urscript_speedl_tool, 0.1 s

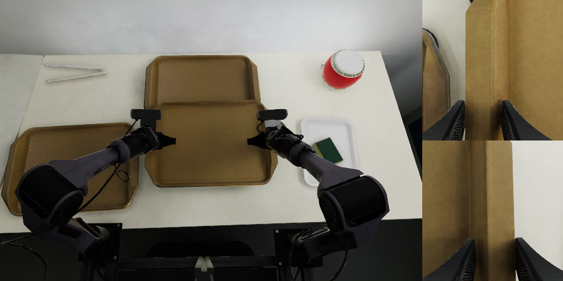R 222 852 341, 11 91 41, 99 -13 3, 32. L -181 851 330, -13 92 37, 99 13 3, 31. Camera 942, 2 93 36, 100 -2 0

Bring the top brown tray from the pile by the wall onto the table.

speedl(in_tool([-0.134, 0.014, -0.051, 0.00, 0.00, 0.00]), a=5) # right
rq_move(254) # right
speedl(in_tool([-0.127, 0.018, -0.047, 0.00, 0.00, 0.00]), a=5) # left
rq_move(254) # left
